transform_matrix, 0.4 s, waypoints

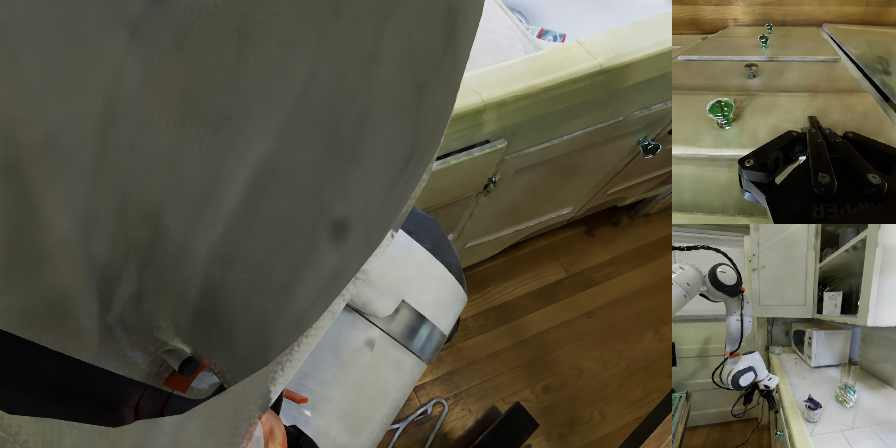R 479 30 -118, 34 -11 -93, 27 96 -1, 0. Camera 259 98 369, 36 -27 -89, -61 -79 0
matrix: -0.898 0.274 0.344 0.479 0.253 0.962 -0.106 0.030 -0.359 -0.008 -0.933 -0.118; gripper: 0.000

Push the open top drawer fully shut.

matrix: -0.895 0.273 0.352 0.483 0.252 0.962 -0.105 0.029 -0.367 -0.005 -0.930 -0.114; gripper: 0.040
